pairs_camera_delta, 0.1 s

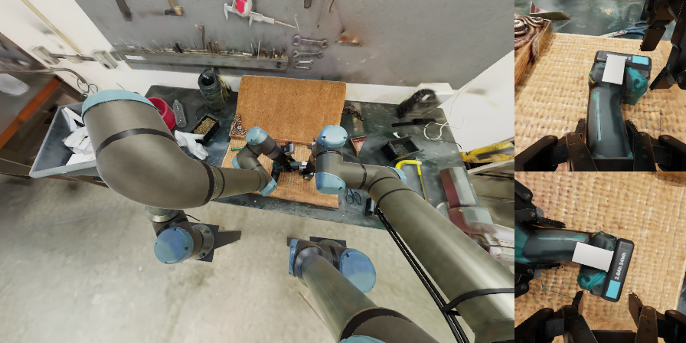R 260 21 703, 13 39 91, 99 -2 -14, 60. L 189 -31 770, 65 35 67, -10 92 -39, 52. Camera 765, -5 -38 -92

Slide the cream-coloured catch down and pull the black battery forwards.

R: position x=+3 y=+5 z=+13 rotation rx=-0.1 ry=+0.1 rz=-0.1 grip=-1 | L: position x=+0 y=+0 z=+0 grip=-40
